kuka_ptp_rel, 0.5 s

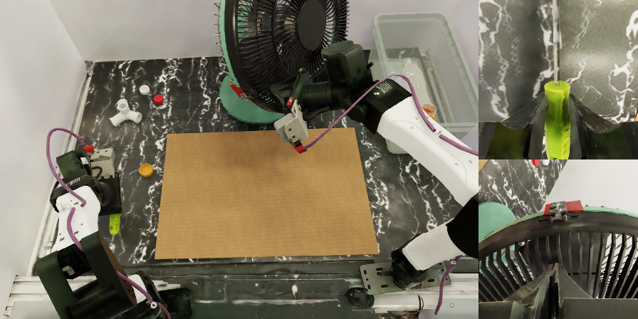R joints 27 84 79 -28 -35 -106, 363 -43 300, 36 82 -45, 24 38 89, 0. L joints 21 75 42 -32 11 20, 251 384 52, 46 -1 -89, -1 -100 1, 19. Camera -171 63 942, 50 -1 -86, -11 -99 -5

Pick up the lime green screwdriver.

L: PTP_REL {A1 -8.17, A2 2.21, A3 3.98, A4 -0.79, A5 -2.14, A6 -4.44}
L: GRIP(0.0)
